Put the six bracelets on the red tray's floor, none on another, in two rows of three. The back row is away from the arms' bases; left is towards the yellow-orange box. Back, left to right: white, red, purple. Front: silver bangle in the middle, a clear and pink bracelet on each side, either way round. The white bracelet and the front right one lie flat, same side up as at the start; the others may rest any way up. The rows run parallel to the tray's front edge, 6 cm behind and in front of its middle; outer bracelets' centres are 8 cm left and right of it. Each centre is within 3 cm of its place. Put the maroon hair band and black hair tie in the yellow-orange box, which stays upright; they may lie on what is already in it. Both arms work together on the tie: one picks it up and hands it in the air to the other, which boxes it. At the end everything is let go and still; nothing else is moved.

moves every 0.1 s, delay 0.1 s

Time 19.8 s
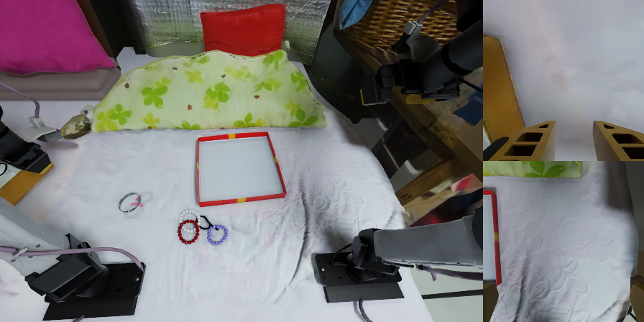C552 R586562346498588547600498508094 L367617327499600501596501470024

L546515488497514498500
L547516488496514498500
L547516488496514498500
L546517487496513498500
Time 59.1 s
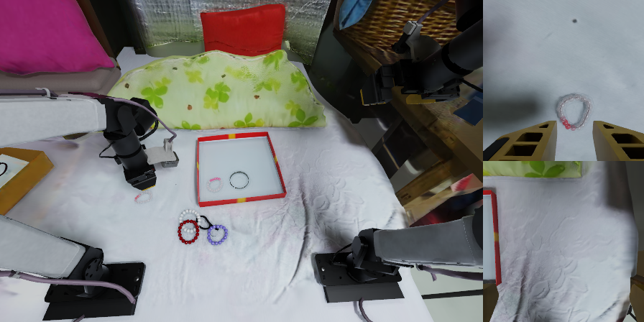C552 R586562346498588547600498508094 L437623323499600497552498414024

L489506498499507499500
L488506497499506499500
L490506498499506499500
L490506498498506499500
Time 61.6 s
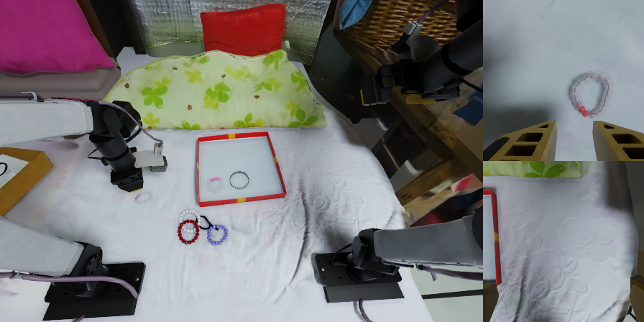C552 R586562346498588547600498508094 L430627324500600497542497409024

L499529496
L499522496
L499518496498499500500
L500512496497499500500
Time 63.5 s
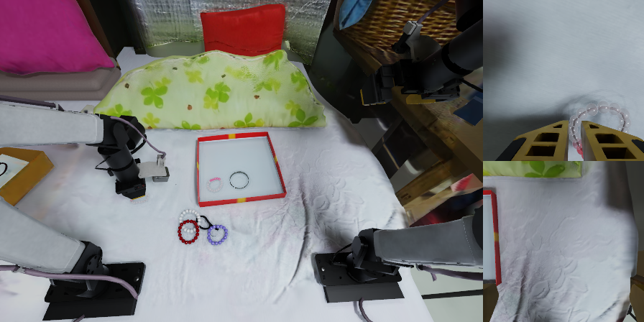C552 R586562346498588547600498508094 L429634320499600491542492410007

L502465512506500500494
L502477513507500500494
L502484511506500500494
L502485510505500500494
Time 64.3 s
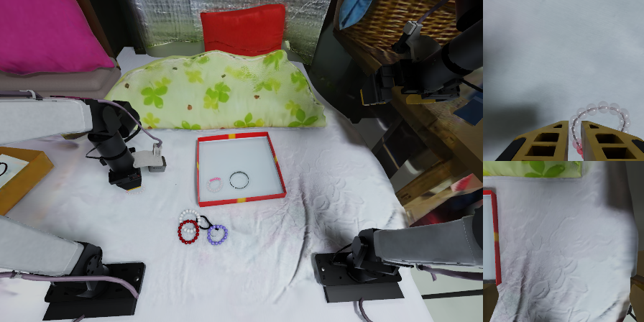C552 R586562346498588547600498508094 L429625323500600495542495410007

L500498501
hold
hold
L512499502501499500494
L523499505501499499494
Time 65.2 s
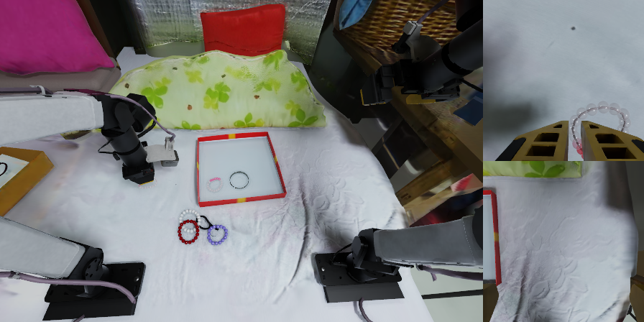C552 R586562346498588547600498508094 L440622325501600499542499409007

L544506507498493497494
L545506508499493497494
L544506507499493497494
L544506507499493497494
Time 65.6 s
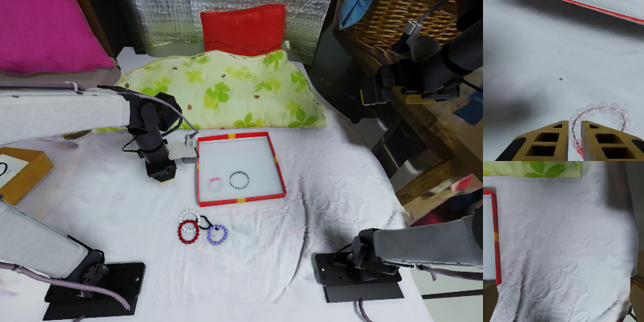C552 R586562346498588547600498508094 L454621328503600500544499410007

L544506507499494497494
L544506507499494497494
L544507506499494497494
L544507506499494497494
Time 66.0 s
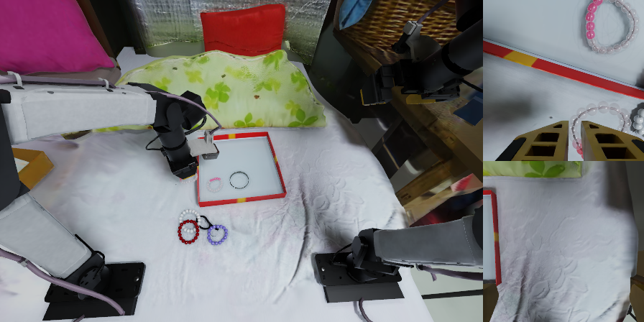C552 R586562346498588547600498508094 L468621330505600502548499412007

L544508506499494497494
L544508506499495497494
L544509506499495498494
L545509506499495498494
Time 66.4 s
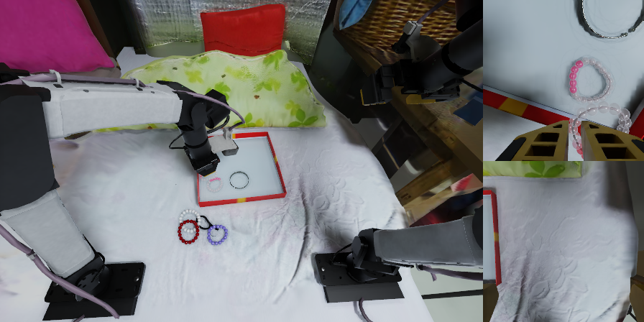C552 R586562346498588547600498508094 L482620333509600504551499414007

L544509506499495498494
L542510505498495499494
L541510504498495499494
L542511504498496500494
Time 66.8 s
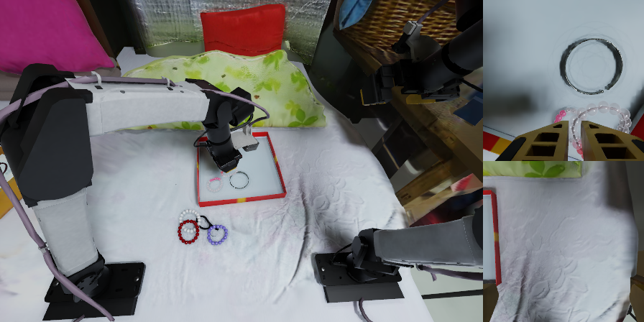C552 R586562346498588547600498508094 L497620336512599506554499416007

L542512504498496500494
L542513504499496500494
L539520503499496501494
L537527501498496502494
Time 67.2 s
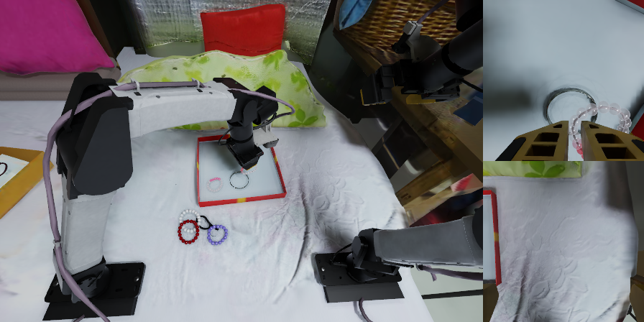C552 R586562346498588547600498508094 L511619338515599508556498417007

L528540498497496503494
L519551497497496504494
L510545497498497503494
L502544496498498504494
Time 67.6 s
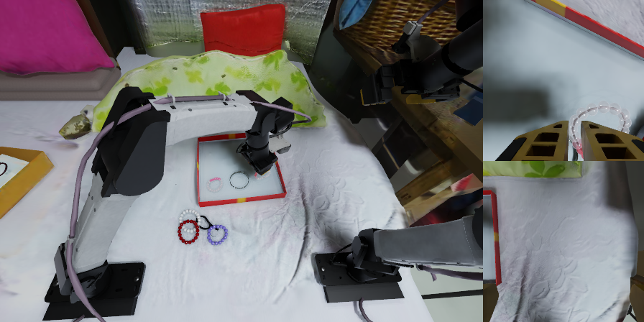C552 R586562346498588547600498508094 L521627338516599507559496419007

L496546493497499505494
L491545490496499507494
L489540488495500508494
L494521495498500504519
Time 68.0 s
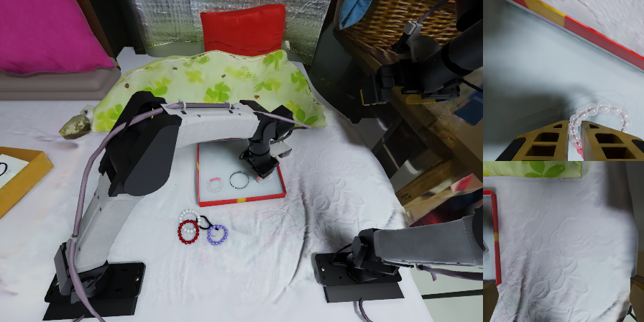C552 R586562346498588547600498508094 L523633339517598508560496420007

L500506502501500501519
L499504501501500501513
L499502501
L499494501
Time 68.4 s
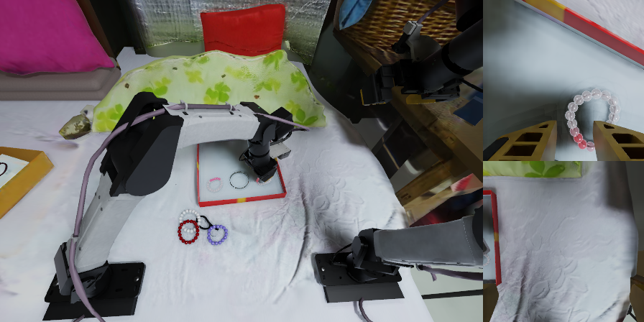C552 R586562346498588547600498508094 L523633339516598507560496420024

L499486501
L501473502
L502463503
L503471504
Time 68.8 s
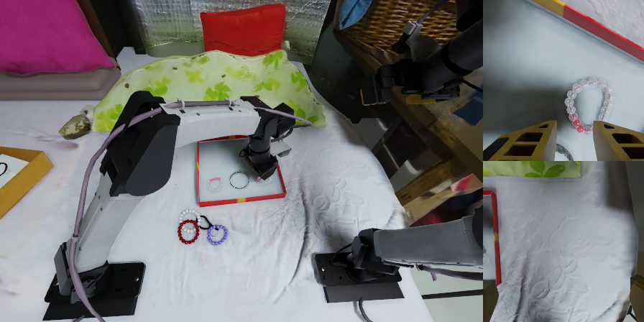C552 R586562346498588547600498508094 L522629338514599505560496420024

L503483505503500498500
L501493502
L499496501
L500496502
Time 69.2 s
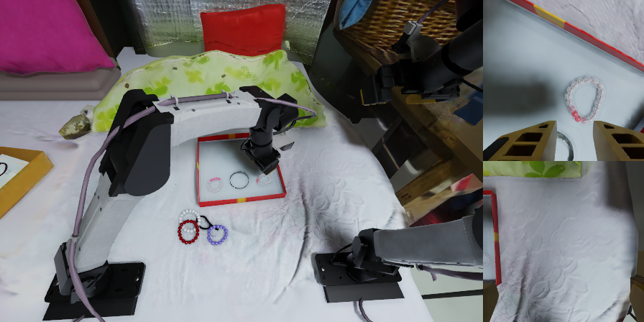C552 R586562346498588547600498508094 L522624339515599506560496420024

L500496502
L500496502
L500496502
L501496501
L501496501
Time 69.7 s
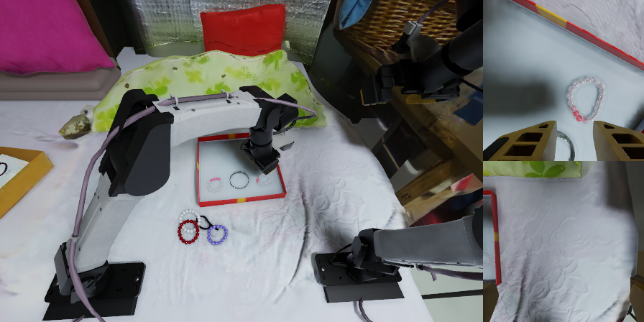C552 R586562346498588547600498508094 L522624339515599507560497420024

L501497501
hold
hold
hold
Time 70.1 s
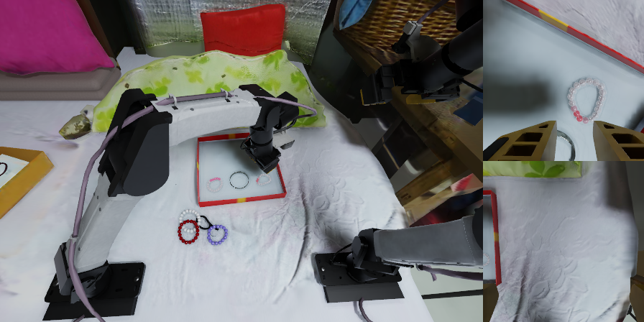C552 R586562346498588547600498508094 L523623340516598508560497420024

hold
L491502491500504501500
L483502482500507502500
L473505472499511504500
L469510467498514506500
L468514464497516507500
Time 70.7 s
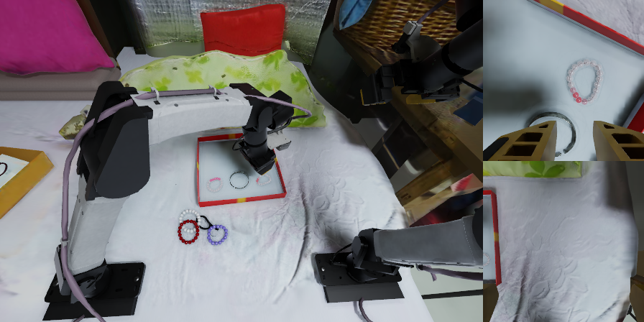C552 R586562346498588547600498508094 L518620336517598509556498417024

L468516463497517507500
L468516463497517506500
L468515463497517506500
L468515462497517506500
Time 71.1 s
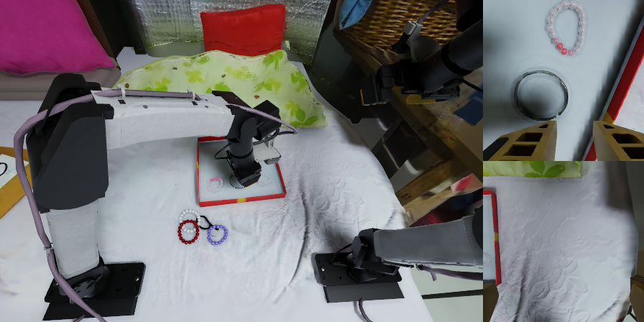C552 R586562346498588547600498508094 L508620326513599506544500410024

L468515462496517506500
L467516462496517506500
L467516463496517506500
L467516462497517506500
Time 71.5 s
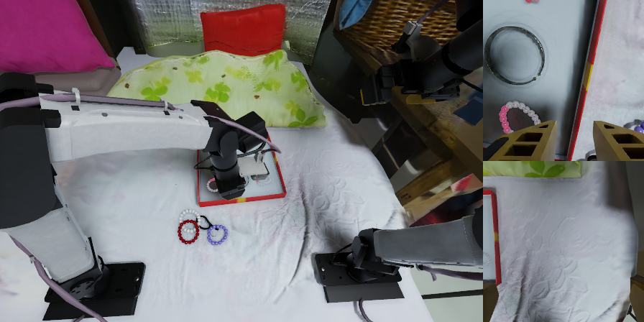C552 R586562346498588547600498508094 L498620316510599504531500405024

L467516462497517506500
L467516463497517507500
L466516464496517507500
L465516463496516507500
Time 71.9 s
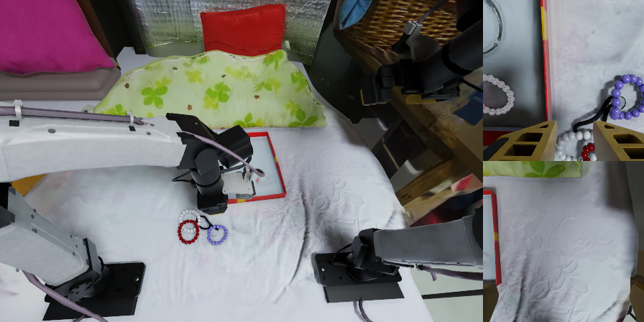C552 R586562346498588547600498508094 L488621306508600502516501401024

L463517463496516508500
L465516464496515508500
L468516468496514508500
L471516473496512508500
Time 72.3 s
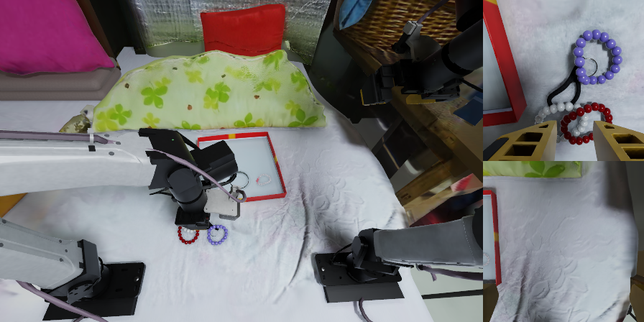C552 R586562346498588547600498508094 L480621296506600500501500400024

L478516480496509507500
L480516482497507507500
L480515483497507507500
L479515483497506507500
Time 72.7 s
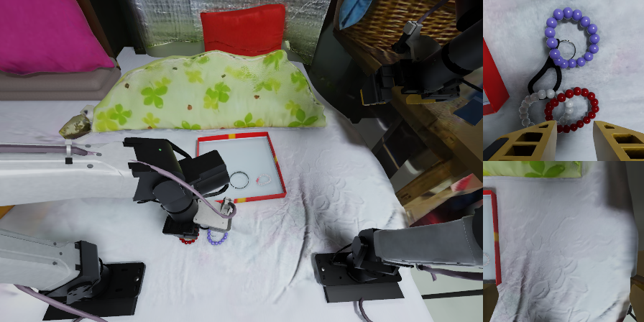C552 R586562346498588547600498508094 L475621292504600500493500400024

L481515484496506507500
L481515485496505507500
L482515485496505507500
L482514485496505506500
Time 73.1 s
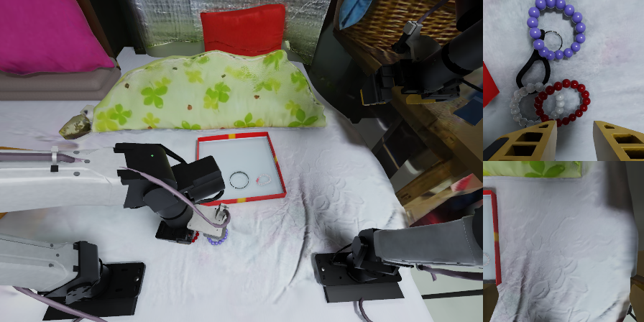C552 R586562346498588547600498508094 L473621290503600500489500401024

L482515485496505506500
L484515488496504507500
L486514489496503507500
L487514491496503506500
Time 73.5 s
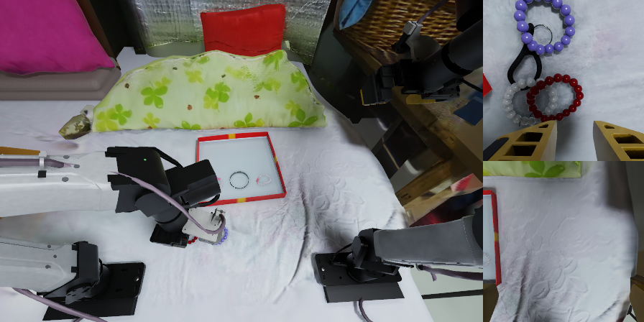C552 R586562346498588547600498508094 L471621288503600500487500401024

L488514491497502506500
L488514491496502506500
L488515492496502506500
L491512494497501505500
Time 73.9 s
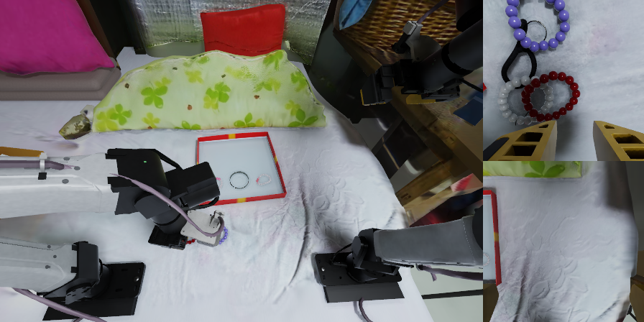C552 R586562346498588547600498508094 L470622287501600499486499401024

L494509496498501504500
L497506498499501503500
L499503499
hold
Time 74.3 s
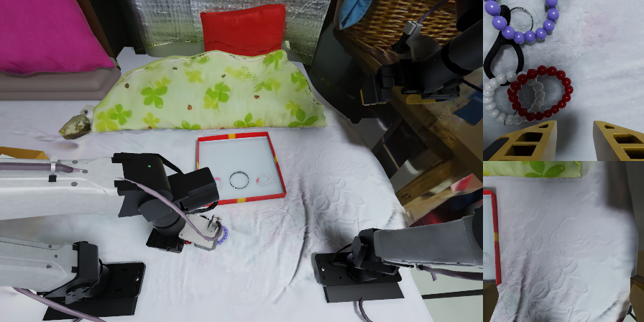C552 R586562346498588547600498508094 L468625286497600497485497401024

hold
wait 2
L500512502
L501524503
L499530503
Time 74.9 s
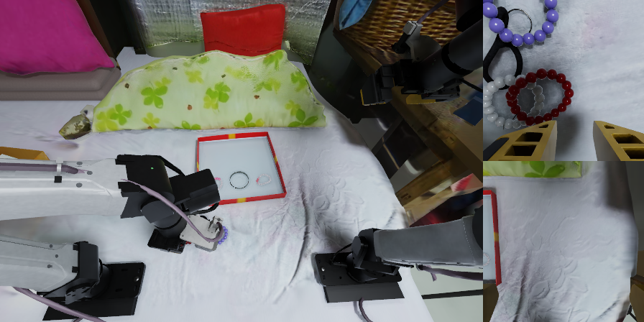C552 R586562346498588547600498508094 L469627286498600497484497401024

L498528501
L498521500499499501500
L497517499499499502500
L498511499
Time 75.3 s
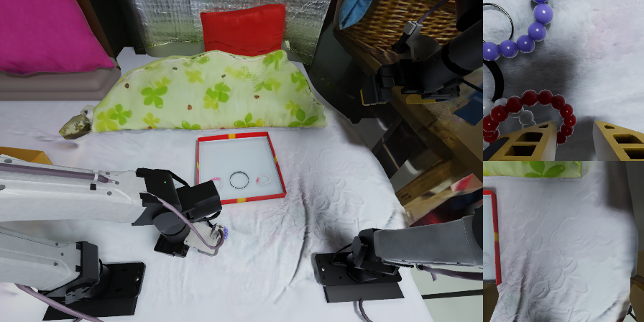C552 R586562346498588547600498508094 L468636286496600497484496401024

L498506500499499501500
L499503500
L499503500
L499503501499499501475
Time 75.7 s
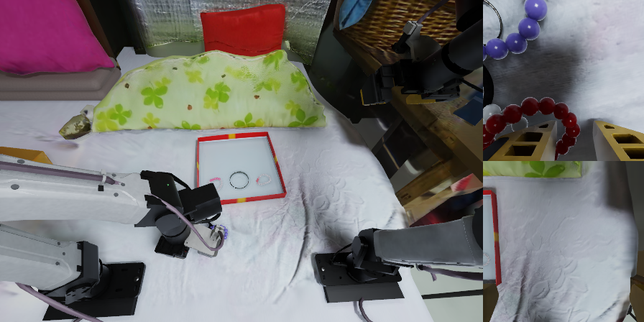C552 R586562346498588547600498508094 L468638286495600496484496401024

L499504501500499501475
L499504499499499501491
L499504499499499501491
L499504499499499501491
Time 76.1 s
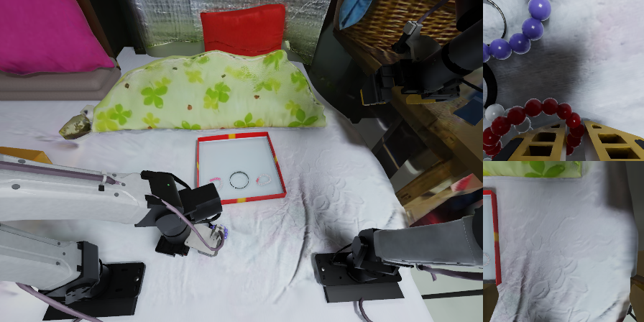C552 R586562346498588547600498508094 L468638286495600497483496401010

L499504499
L504494502500499498491
L510485505501499495491
L509474504501499496491
L509463504501499495491
L513456506502499493491
L513454506503499493491
L512466505502500493491
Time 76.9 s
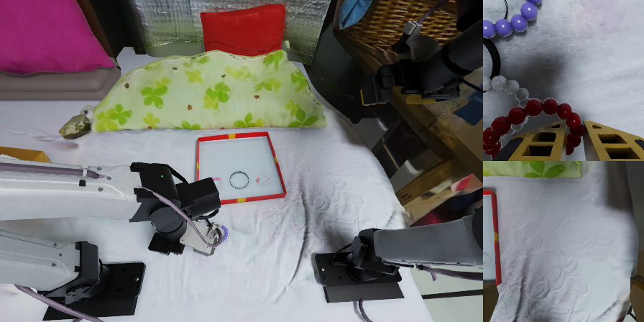C552 R586562346498588547600498508094 L465630285491600495484494402010

L513478506503499493491
L512485506502499494491
L511487506502499494491
L512487506502499494491
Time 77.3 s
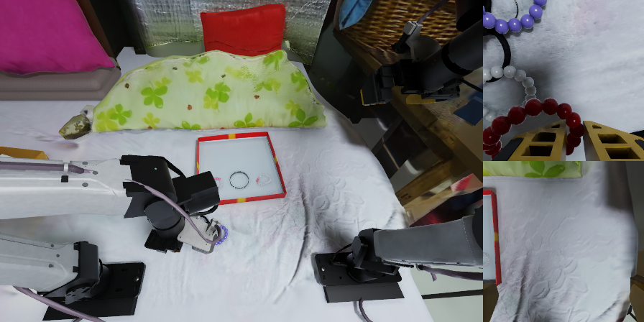C552 R586562346498588547600498508094 L466626285492600496484494402010

L512487506502499494491
L510489504502499495491
L506493502501500496491
L502497500
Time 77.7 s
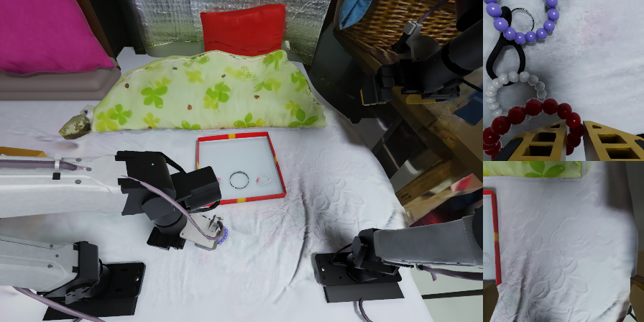C552 R586562346498588547600498508094 L468624287496600498483497401010

hold
hold
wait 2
L505499512
L510499523
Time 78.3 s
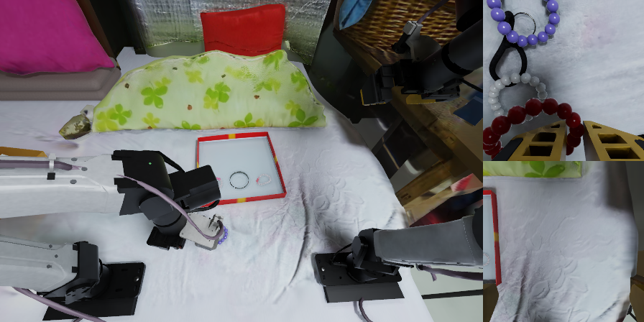C552 R586562346498588547600498508094 L469623287498600498483497401010

L513500533500499501491
L513503536
L515504538
L516503539
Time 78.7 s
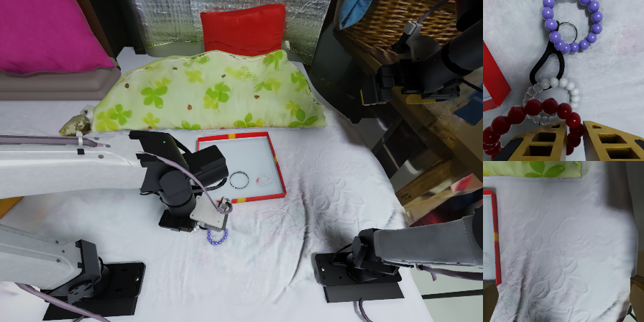C552 R586562346498588547600498508094 L473622296498600497486497401010

L516504539
L515504539499501501491
L514505538
L514505538
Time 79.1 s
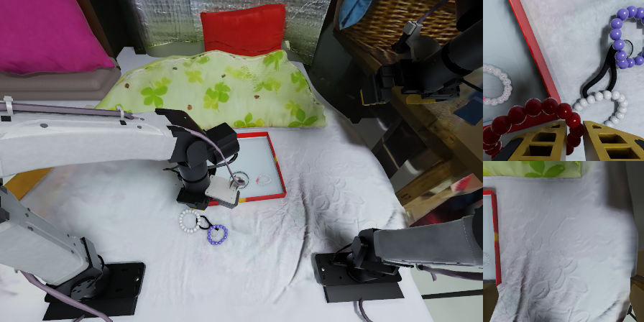C552 R586562346498588547600498508094 L480621310499600498486498401010

L514506537
L514506537
L513507537498500502491
L513507537
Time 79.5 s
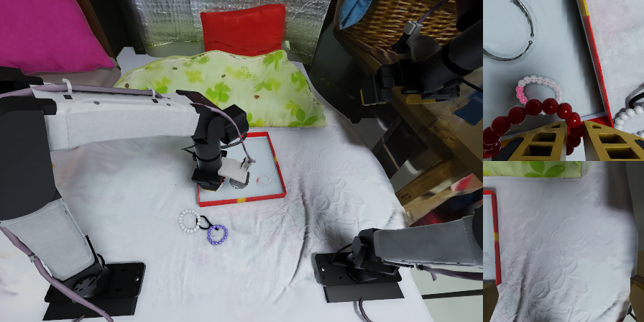C552 R586562346498588547600498508094 L486620323499600498486498401010

L513508537
L513508537
L514509538
L514510538498500502491
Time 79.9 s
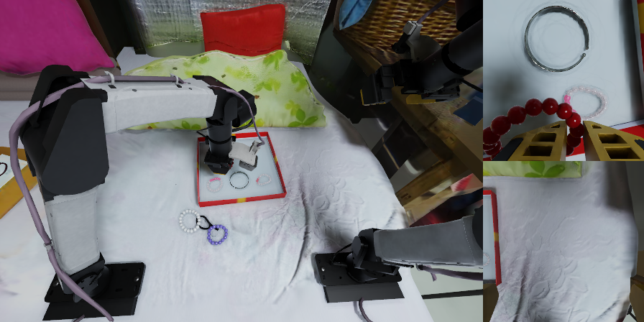C552 R586562346498588547600498508094 L491619336499600498487498401010

L513511538
L513511538
L511519537498499502491
L510527536497499503491
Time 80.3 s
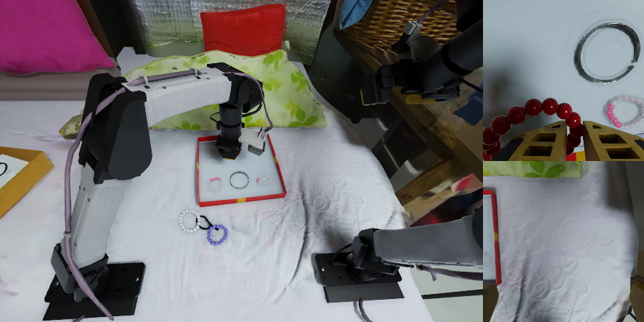C552 R586562346498588547600498508094 L497619348499600498488498401010

L504542525496499504491
L500552517496499504491
L496544508496499504491
L494541503496499504491
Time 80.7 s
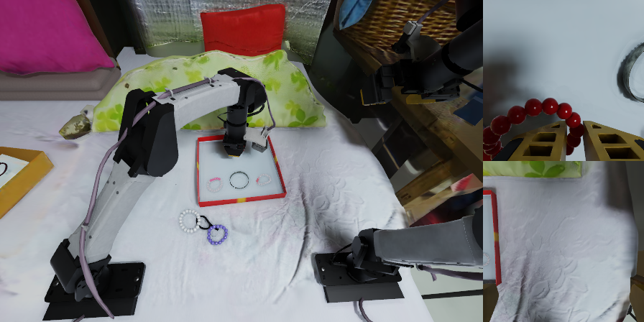C552 R586562346498588547600498508094 L500628356497600496489495401010

L492542500496499503491
L491538497496499504491
L487533492494499506491
L495515497497500503516
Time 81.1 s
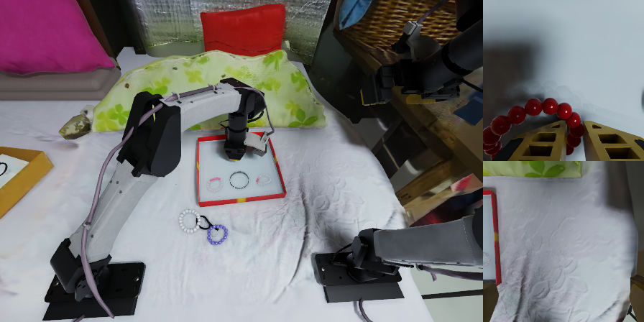C552 R586562346498588547600498508094 L500634358498600496489496401010

L500504501500501500516
L500502501500500500512
L500501501
L500492501
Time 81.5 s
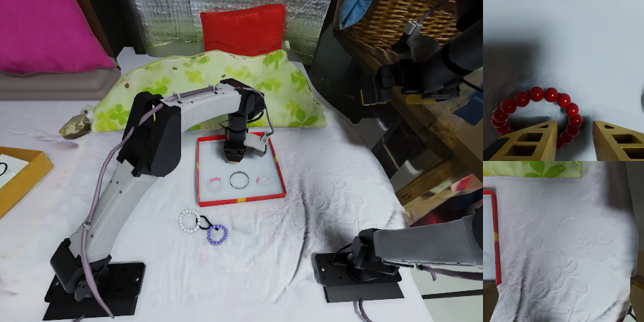C552 R586562346498588547600498508094 L500634358498600496489496401024

L500483501501500500500
L500473501502500499500
L500466501503500498500
L501472502503500498500
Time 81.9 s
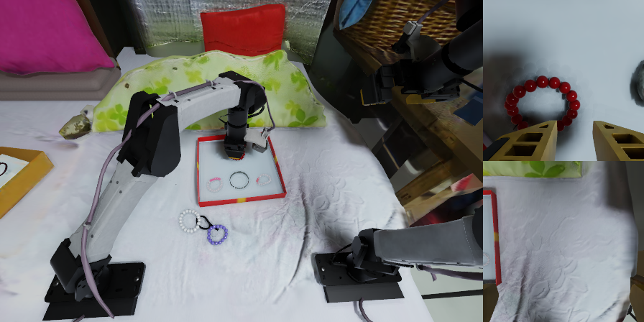C552 R586562346498588547600498508094 L500628358498600496489496401024

L502481503503500498500
L501489502
L500493501
L499494501
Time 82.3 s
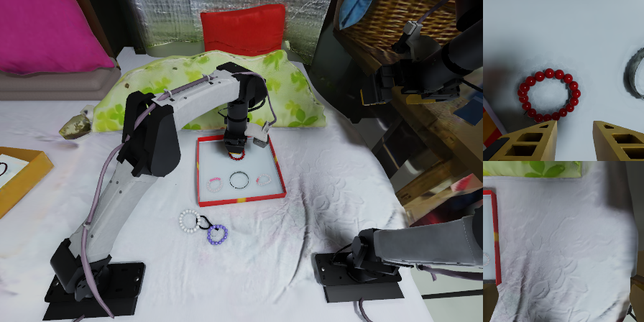C552 R586562346498588547600498508094 L501623358499600498489498401024

L499495501
L499495501
L499495501
L500496501
L499497500
hold
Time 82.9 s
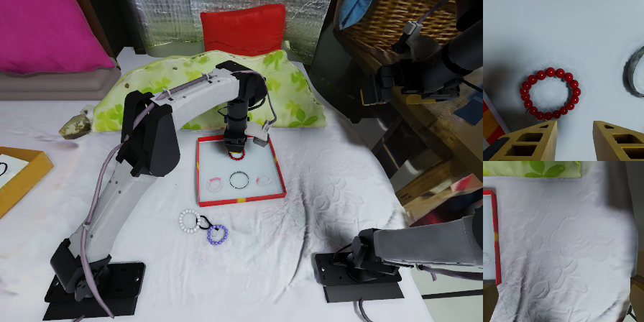C552 R586562346498588547600498508094 L501622358500600499489499401024

hold
L499502500
L499504499
L499504500
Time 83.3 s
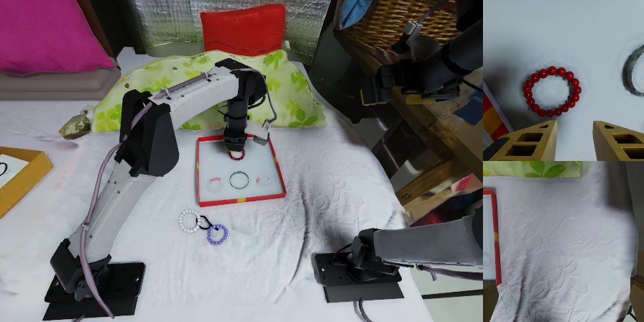C552 R586562346498588547600498508094 L501621358500600499489499401024

L498504491500493500500
L496505482500487500500
L494504473500479499507
L494501469501474499507
L497502464501472499507
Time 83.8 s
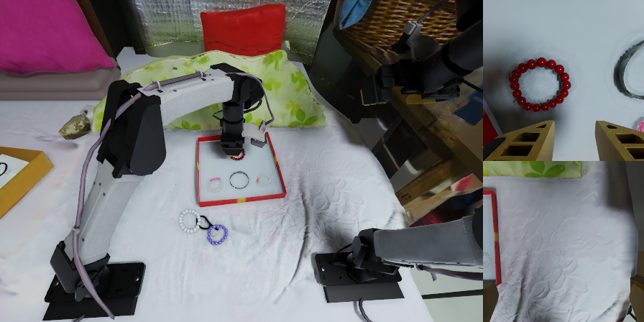C552 R586562346498588547600498508094 L498622354502600501501501400029

L498504462500471499500
L497506463500470499505
L495507464500470499500
L495507465500469499506
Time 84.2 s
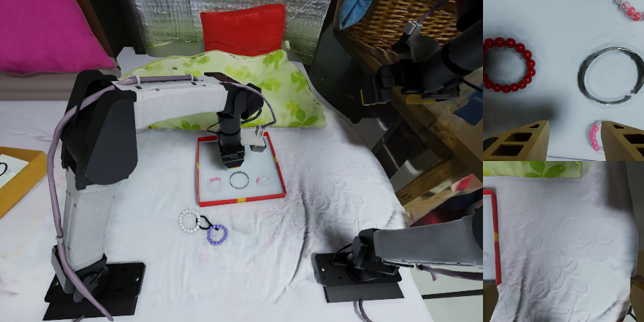C552 R586562346498588547600498508094 L498621343504600503526502404036

L495507465500469499500
L495507466501469499506
L494507466501469499500
L494507466501468499505
